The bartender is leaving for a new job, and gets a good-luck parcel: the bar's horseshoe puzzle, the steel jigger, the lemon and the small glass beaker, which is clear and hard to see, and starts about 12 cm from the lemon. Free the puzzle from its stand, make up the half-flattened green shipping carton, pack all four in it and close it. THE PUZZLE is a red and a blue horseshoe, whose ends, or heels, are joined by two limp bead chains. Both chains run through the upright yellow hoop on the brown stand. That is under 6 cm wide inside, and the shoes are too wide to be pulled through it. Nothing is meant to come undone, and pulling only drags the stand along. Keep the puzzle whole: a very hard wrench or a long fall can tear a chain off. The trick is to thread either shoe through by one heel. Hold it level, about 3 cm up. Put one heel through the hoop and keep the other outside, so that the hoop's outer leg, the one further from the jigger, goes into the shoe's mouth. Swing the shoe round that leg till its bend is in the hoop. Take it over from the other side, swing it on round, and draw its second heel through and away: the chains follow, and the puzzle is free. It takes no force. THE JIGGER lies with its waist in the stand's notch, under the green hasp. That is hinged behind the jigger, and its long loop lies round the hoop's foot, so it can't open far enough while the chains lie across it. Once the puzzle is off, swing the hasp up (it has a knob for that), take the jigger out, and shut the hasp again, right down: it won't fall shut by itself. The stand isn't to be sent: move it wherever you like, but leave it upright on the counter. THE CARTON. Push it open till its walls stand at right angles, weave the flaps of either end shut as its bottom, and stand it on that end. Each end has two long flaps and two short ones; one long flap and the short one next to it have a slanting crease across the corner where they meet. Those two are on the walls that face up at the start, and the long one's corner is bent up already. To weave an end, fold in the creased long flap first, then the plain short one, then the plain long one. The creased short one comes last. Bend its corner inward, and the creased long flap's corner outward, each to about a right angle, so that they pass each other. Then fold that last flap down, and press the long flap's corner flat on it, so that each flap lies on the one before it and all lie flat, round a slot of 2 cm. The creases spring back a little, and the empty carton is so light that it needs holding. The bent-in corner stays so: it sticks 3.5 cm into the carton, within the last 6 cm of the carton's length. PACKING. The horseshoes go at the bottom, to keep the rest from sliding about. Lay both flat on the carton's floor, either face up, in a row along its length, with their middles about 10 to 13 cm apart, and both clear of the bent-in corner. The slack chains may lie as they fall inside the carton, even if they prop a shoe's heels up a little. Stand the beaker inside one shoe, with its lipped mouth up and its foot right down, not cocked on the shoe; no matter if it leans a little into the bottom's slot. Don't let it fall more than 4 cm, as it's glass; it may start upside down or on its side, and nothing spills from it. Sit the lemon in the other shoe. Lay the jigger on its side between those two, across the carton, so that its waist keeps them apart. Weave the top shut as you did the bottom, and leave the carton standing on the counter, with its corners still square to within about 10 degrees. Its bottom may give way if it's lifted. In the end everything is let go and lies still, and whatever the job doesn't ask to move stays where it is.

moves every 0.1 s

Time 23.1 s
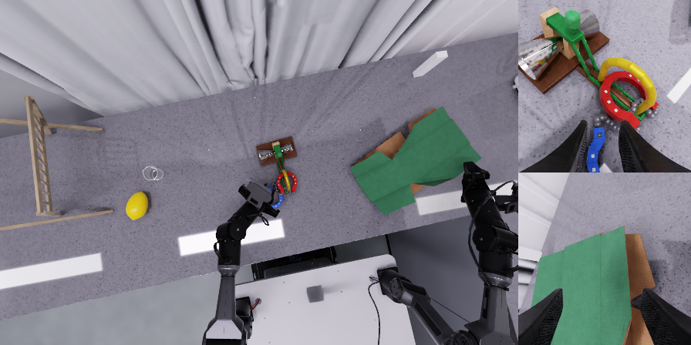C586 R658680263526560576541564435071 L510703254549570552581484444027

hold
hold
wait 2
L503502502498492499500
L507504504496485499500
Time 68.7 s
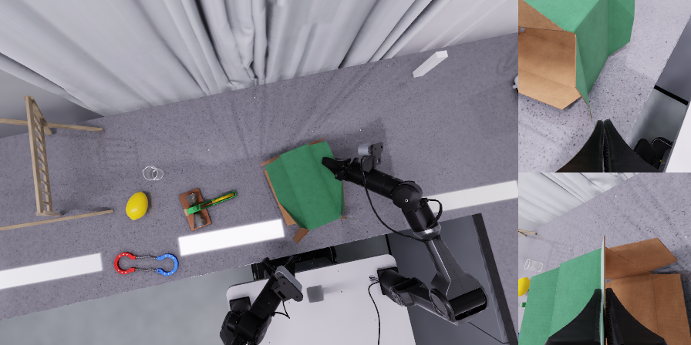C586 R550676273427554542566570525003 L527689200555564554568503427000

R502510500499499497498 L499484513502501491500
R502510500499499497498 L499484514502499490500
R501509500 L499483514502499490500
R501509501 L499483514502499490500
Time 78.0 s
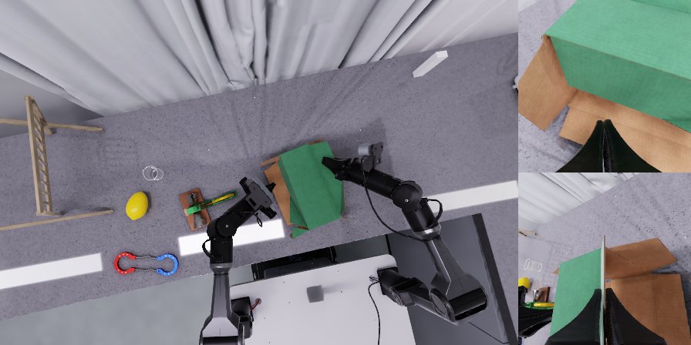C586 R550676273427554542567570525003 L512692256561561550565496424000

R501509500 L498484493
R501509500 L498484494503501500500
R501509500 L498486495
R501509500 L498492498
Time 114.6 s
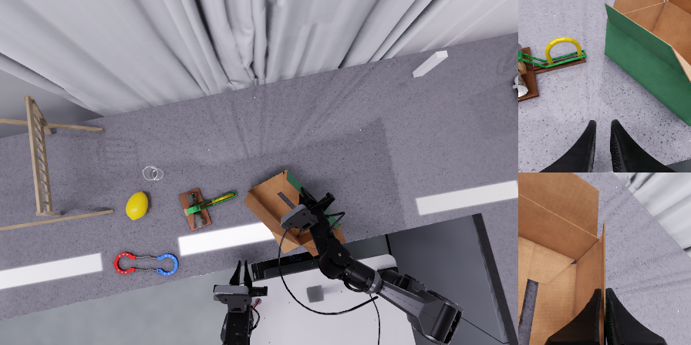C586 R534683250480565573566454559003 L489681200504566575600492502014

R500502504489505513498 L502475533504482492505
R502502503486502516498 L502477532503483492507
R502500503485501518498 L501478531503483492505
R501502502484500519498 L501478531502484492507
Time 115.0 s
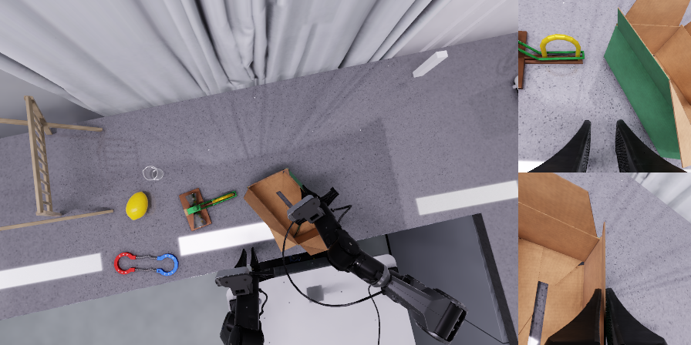C586 R535683252472572564575474561003 L493681209500572570595478523022

R500503501484499520498 L501479531502484493505
R499504500483498520498 L500478530503484493507
R498506500483498521498 L501478529503483492505
R496506499488499515498 L497478520504489496500
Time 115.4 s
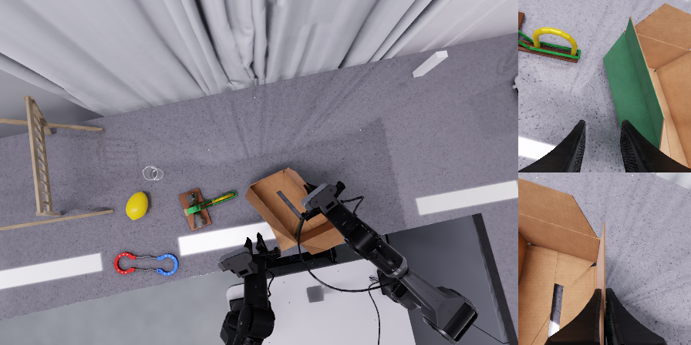C586 R538682253457574552577500564003 L497680218497577564585468542030

R495506498489499514498 L496478518504490497505
R494507498488499513498 L495478517505491498505
R495507499488499513498 L494477517505490498500
R494507498491499510498 L491478512506492500500
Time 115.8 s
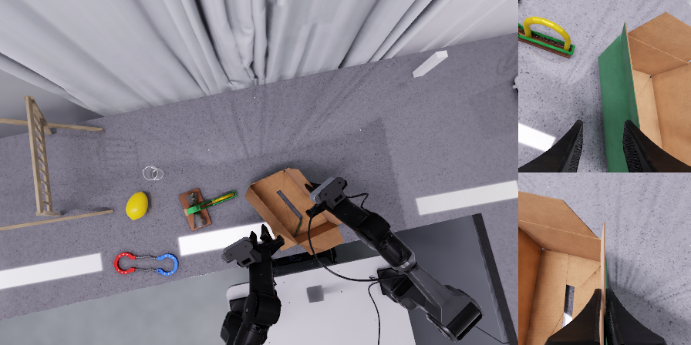C586 R539682254449573545576515563003 L500680223497580560578464552034

R494507497492499509498 L489477510506493501505
R494507498492500508498 L489477510506493501505
R495507498492500509498 L489477510507493501500
R494508498491500509498 L489477510507493501500
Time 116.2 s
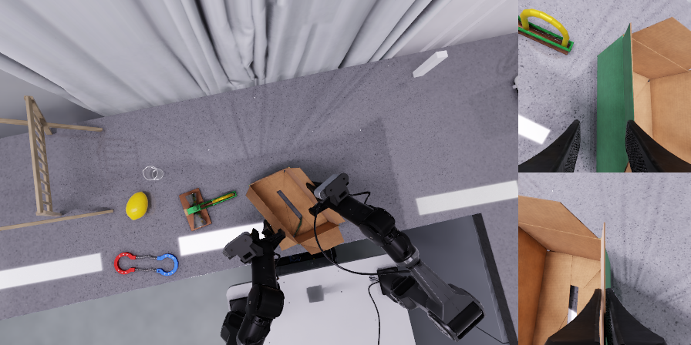C586 R540682255444572542575523562003 L502680226497582557572462558039

R493508497491499509498 L488476510507494501500
R493507497491499509498 L488476510507494501500
R492507496493499507498 L487476508507495502500
R491507495494499505498 L486476505508497503500
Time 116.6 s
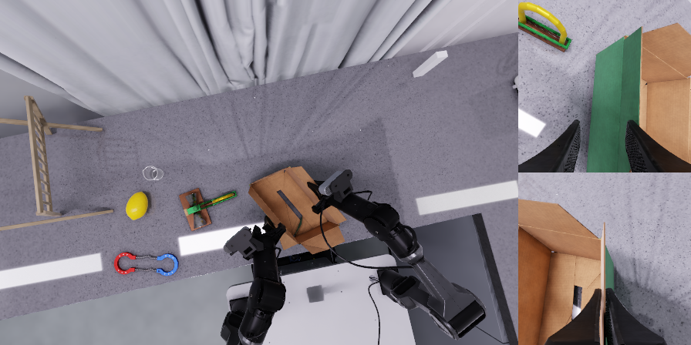C586 R540683255440570539574529561003 L503680228498583555568461562039

R490507495495499504498 L486476503509498505500
R490507495495500504498 L485476502509498505500
R491507495495500504498 L485476502509499505500
R492507496496500503498 L485476502509499506500
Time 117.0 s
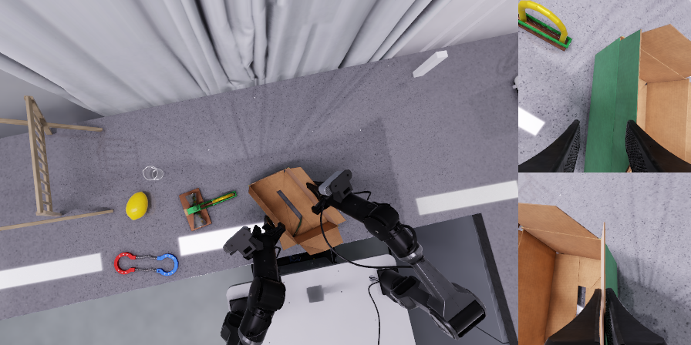C586 R539683255439570537573532561003 L503680228497583555567460563039

R494506498497500502498 L486477502509499506500
R496505499 L488481502508499505500
R498505499 L492487501505500504500
R499504498 L496494501503500502500
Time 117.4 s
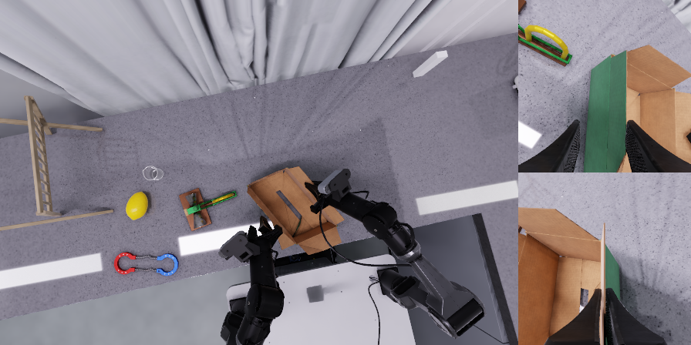C586 R538683255438569537573534560003 L499675229494579561568459561039

R499503498 L499498501
R500503497
R500502498
R500502498
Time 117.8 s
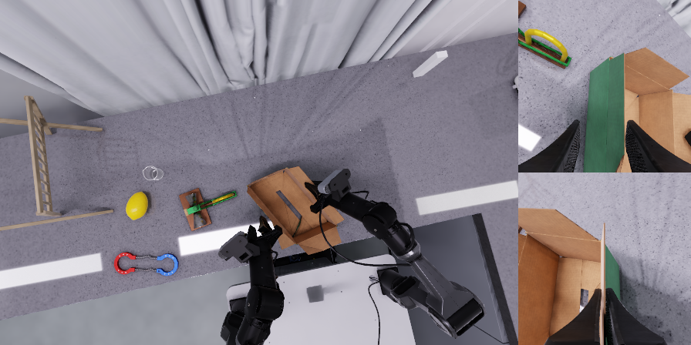C586 R538683255438569537573534560003 L499674229493579561568458560039

R500502497
R500502498
R500502498
R500502498
R500502498
R500502498
R500502498
R500502498
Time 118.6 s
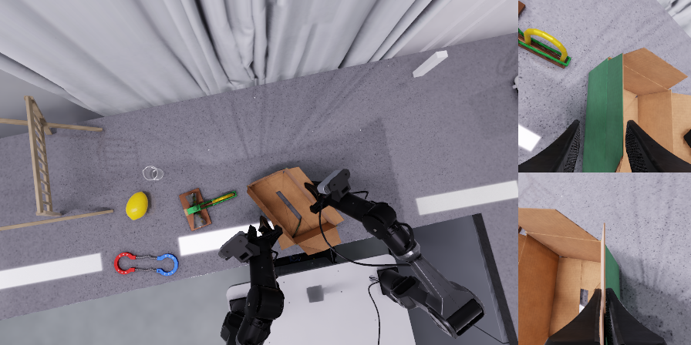C586 R538684255438569537573534560003 L499674229493579561568458560039

hold
hold
L503508510500501500500
L506516520
L507523526500502499500
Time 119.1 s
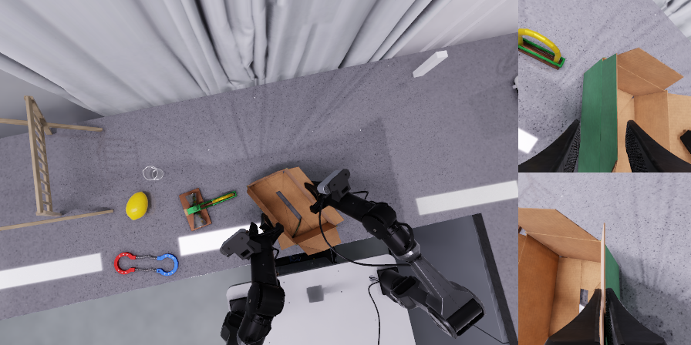C586 R538684255438569537573534560003 L501676232495578563569457559039

L505529529500502499500
L500529525
L496527520
L495520513
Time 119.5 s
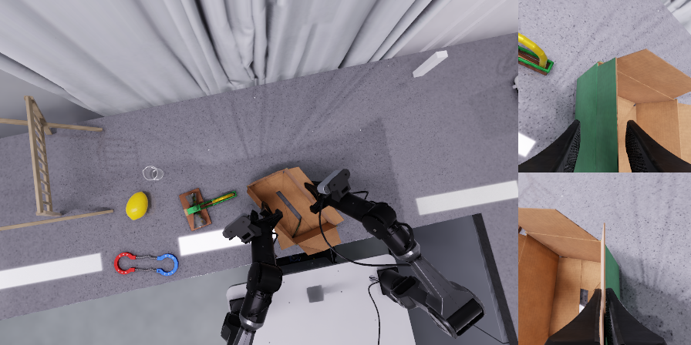C586 R538684255438569537573534560003 L500685239495577563569457558039

L495514507
L498507503
L499504502
L500503501
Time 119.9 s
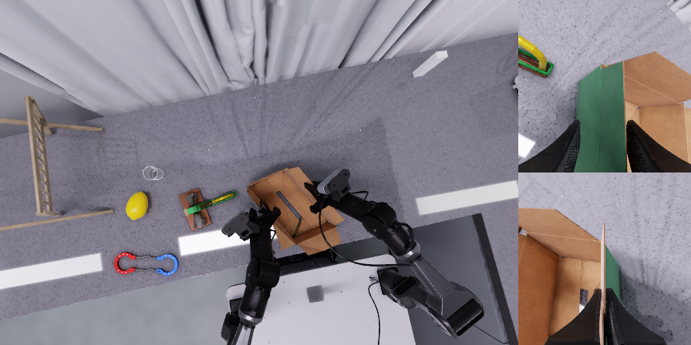C586 R538684255438569537573534560003 L500686240495577563569457558039

L500503501
L500503501499500500461
L500503501499500500461
L500503501499500499476
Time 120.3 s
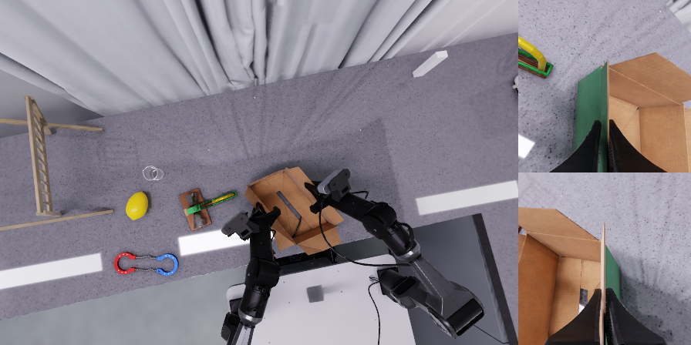C586 R538684255438569537573534559003 L499687240495577563569456558004

L499503500
L501502501
L501502501
L502501501
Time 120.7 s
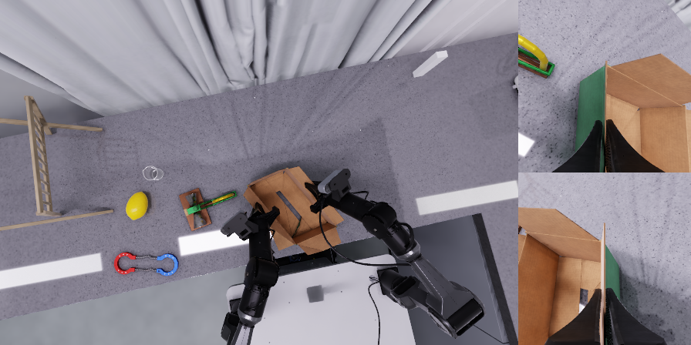C586 R539684255438569536573535559003 L499687240496578563568456559003

L504502497
L507502493
L509502490
L511502487
L513502484
L515502482
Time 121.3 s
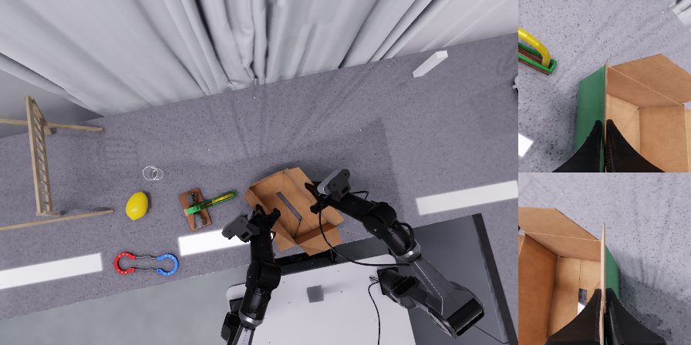C586 R539684255438570536572533560003 L500687239495577563567456560003

L516502481
R499499501 L517503480498503501498
R499499501 L517502482499503501498
R499499501 L517502484499503501498
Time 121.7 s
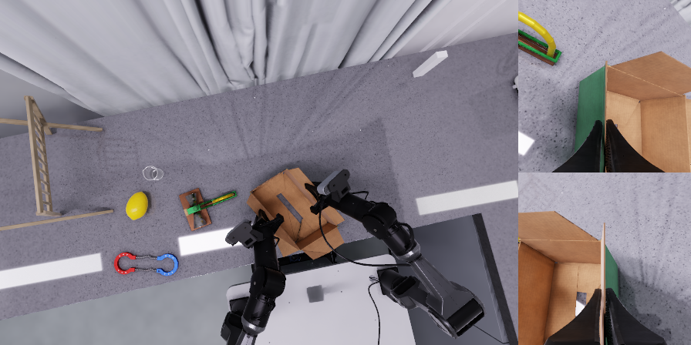C586 R539684254438570536572533561003 L502687235494577563567456560003

R499499502 L516502485499503500498
R499499502 L515502487
R499499502 L515502487
R499499502 L515502487
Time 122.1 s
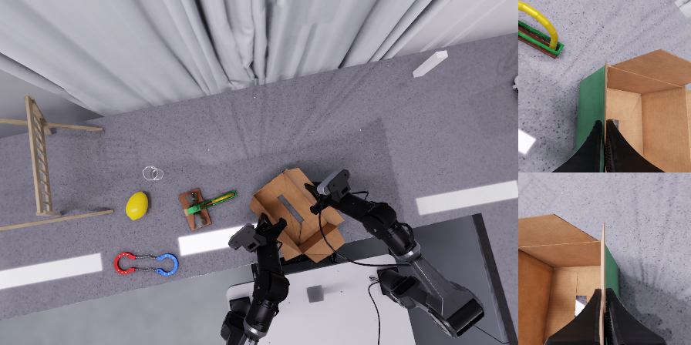C586 R539684254438570536572533560003 L504687232494578563567457560003

R499499501 L514502489
R499499502 L512502492
R500499502 L510502494
L510502494
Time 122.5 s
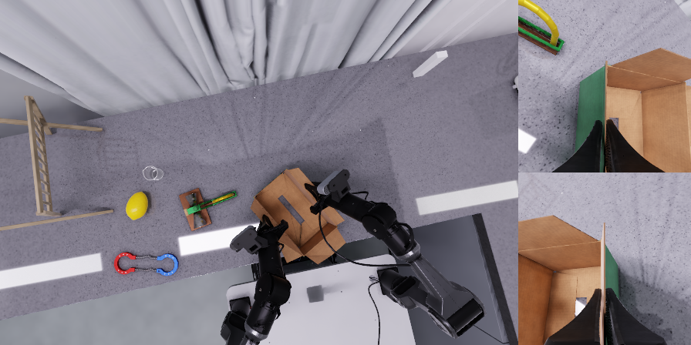C586 R539684254438570536573534560003 L505687231494578563567457560003

L510502494
L508502496
L506501498
L504501500
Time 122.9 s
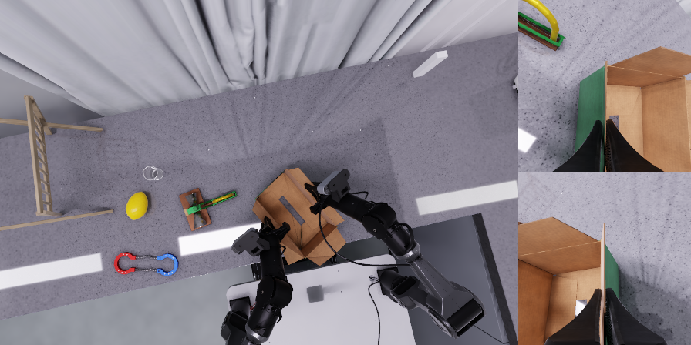C586 R538684254438570536573534560003 L506687229494578563568457560003

L504501500
L503501500
L503501500
L503501500
L503501501
L503501501
L503501501
L503501501
L503501501
L503501501
L503501501500501500530
L502501501500501500530
L499501501500499500520
L488498502500496501500
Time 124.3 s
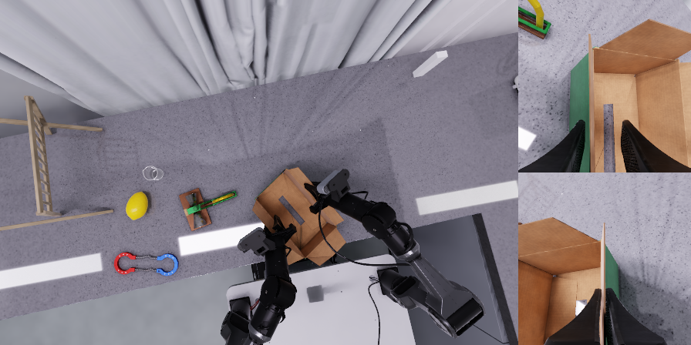C586 R538684255438570536573534560003 L510688229499578563571456556031

L487497502500495501500
L488497502500496501500
L491497501500497501500
L494497501
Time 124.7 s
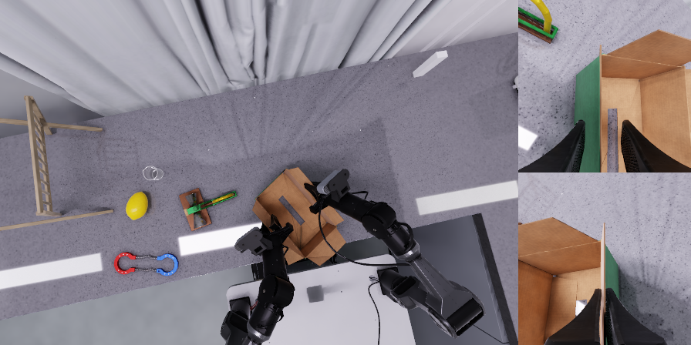C586 R538684255438570536573534560003 L508688229496578562570457558031

L497497501
L499488495
L500479490501500499500
L501472485
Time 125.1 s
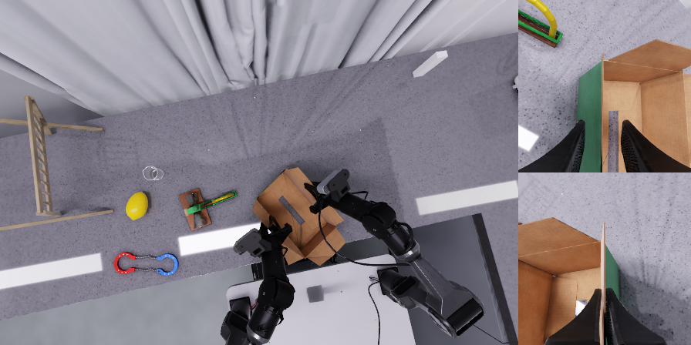C586 R538684255438570536573534560003 L507685228495578562569458559031

L503468482502502498500
L505474485502506500500
L507480489502511502500
L508487494502515505496
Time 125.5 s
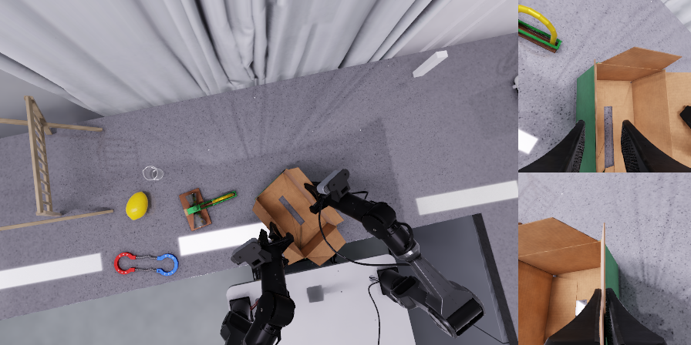C586 R538684255438570536573534560003 L507677225497577564572458554031

L509490498502518506500
L510493502503521507494
L511493505504522507500
L511492507505523507494
